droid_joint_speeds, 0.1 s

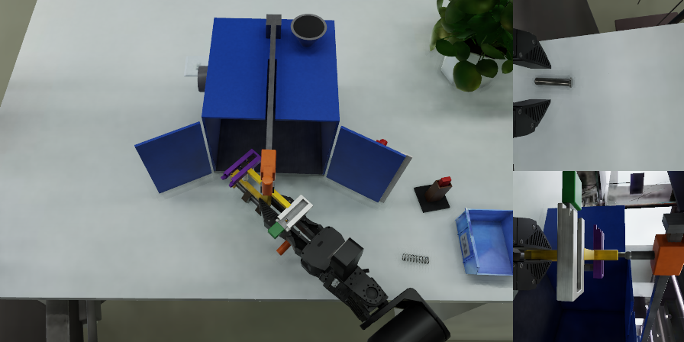R joints 1 -28 30 -103 -22 -5 12, 490 -2 100, 71 71 -5, 71 -71 0, 12. L joints -70 80 -70 -79 49 76 -38, 401 596 62, 9 -1 -100, -14 -99 0, 40. Camera 159 4 871, 46 2 -89, 1 -100 -1

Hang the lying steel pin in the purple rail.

[0.00, 0.00, 0.00, 0.00, 0.00, 0.00, 0.00, 1.00, 0.10, -0.09, -0.10, 0.17, -0.11, -0.25, -0.10, 0.63]
